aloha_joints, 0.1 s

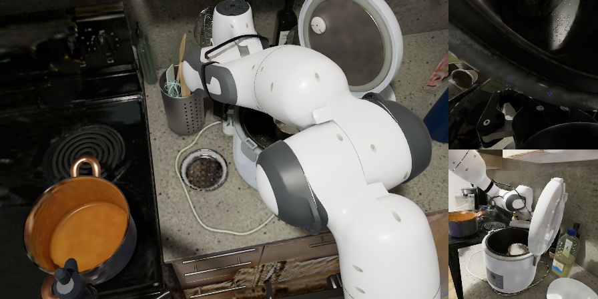R joints 17 35 -10 -94 6 128 -44, 678 100 95, -1 -1 -100, -75 66 0, 88. Camera 33 248 973, 51 -10 -86, -19 -98 0
[0.295, 0.602, -0.169, -1.641, 0.098, 2.242, -0.776, 1.00]

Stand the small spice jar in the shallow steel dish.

[0.278, 0.592, -0.154, -1.657, 0.127, 2.258, -0.810, 1.00]
